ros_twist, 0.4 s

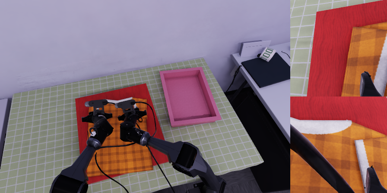R 455 -37 146, 72 -28 -63, -14 -95 26, 23. L 483 165 144, 69 24 -68, 6 -96 -27, 23. Camera 10 16 1015, 50 -13 -86, -24 -97 0

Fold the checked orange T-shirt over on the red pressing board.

right_twist: {linear: {x: 0.061, y: -0.036, z: 0.013}, angular: {x: -0.03, y: 0.40, z: 0.97}}
right_gripper: {position: 0.022}
left_twist: {linear: {x: 0.039, y: 0.035, z: 0.012}, angular: {x: 0.15, y: 0.38, z: -0.82}}
left_gripper: {position: 0.022}
